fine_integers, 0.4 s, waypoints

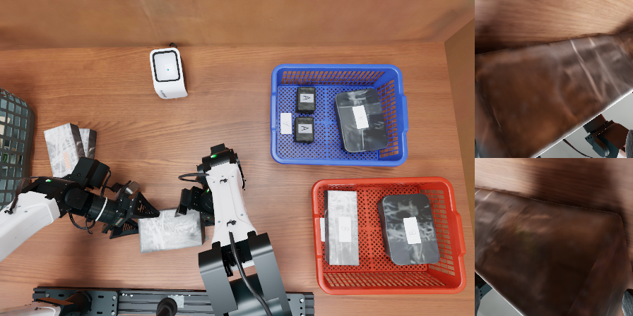R 227 -49 48, -53 62 -58, -35 -78 -51, 83. L 219 73 57, -35 -72 -60, 53 -68 51, 86. Camera 305 -196 699, 13 4 -99, 1 -100 -4
22721,-4892,4815,-23292,2017,8631,8254,21871,7267,5690,22614,4902,-7157,8625

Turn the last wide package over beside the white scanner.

24427,-3639,9736,-23273,1098,6076,8244,23381,5653,9963,22767,3663,-5084,8626
